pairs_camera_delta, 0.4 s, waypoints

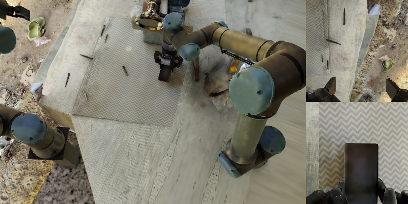R 70 -173 1218, -4 46 89, -96 -25 9, 57. L -526 -327 936, 1 -4 100, -100 -4 1, 87. Camera 1115, 1 -43 -90

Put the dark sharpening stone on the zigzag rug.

R: position x=-138 y=+86 z=-31 rotation rx=+1.0 ry=+0.6 rz=-5.0 grip=-40 | L: grip=+1
